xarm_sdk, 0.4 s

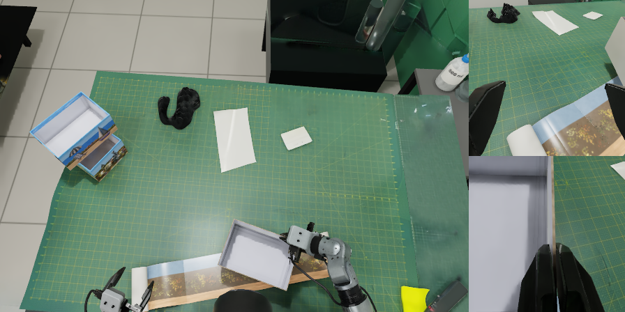R 304 -102 130, 28 73 -62, 96 -26 13, 2. L 153 287 173, 91 -33 -25, -34 -94 2, 82. Camera 52 38 1151, 44 2 -90, 8 -100 2
right.set_servo_cartesian([304.3, -101.9, 130.1, 167.8, -50.6, 84.3])
right.set_gripper_position(21)
left.set_servo_cartesian([152.9, 286.9, 173.0, 175.5, -75.5, -15.3])
left.set_gripper_position(850)

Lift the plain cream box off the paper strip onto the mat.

right.set_servo_cartesian([322.6, -82.5, 173.0, 136.2, -44.6, 110.7])
right.set_gripper_position(0)
